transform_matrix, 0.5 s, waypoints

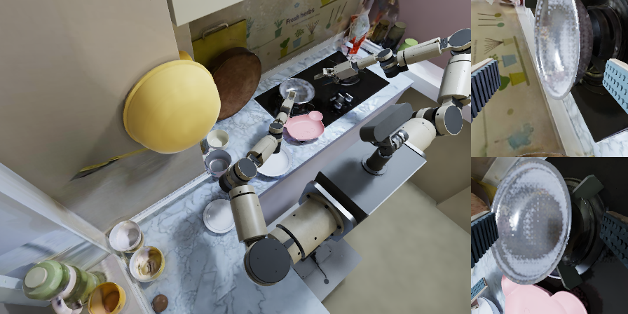R 513 -415 153, 62 39 -68, -25 -72 -64, 75. L 501 -211 149, 45 -81 -36, -18 32 -93, 75. Camera -67 571 1070, 43 -33 -84, -61 -79 0
right matrix: 0.746 -0.246 0.619 0.513 -0.566 -0.724 0.394 -0.415 0.351 -0.644 -0.679 0.153; gripper: 0.075
left matrix: -0.873 -0.178 0.454 0.501 -0.488 0.317 -0.813 -0.211 0.001 -0.932 -0.363 0.149; gripper: 0.075

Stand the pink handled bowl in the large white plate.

right matrix: 0.746 -0.247 0.619 0.513 -0.566 -0.724 0.393 -0.414 0.351 -0.644 -0.680 0.153
left matrix: -0.630 -0.518 0.578 0.556 -0.716 0.100 -0.691 -0.135 0.300 -0.849 -0.434 0.154
